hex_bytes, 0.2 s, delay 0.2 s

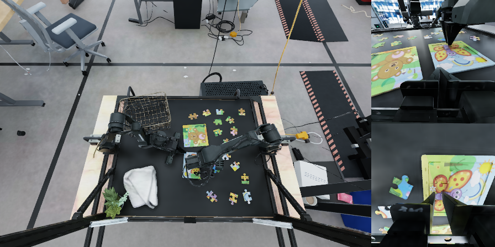R 98 885 149, -1 100 0, -100 -1 9, 15. L -12 896 223, 90 36 -25, -27 1 -96, 0. Camera 910, 0 91 42, 100 0 0

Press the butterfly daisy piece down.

7ED7F08207F98057FEF53800800800800800800FFF
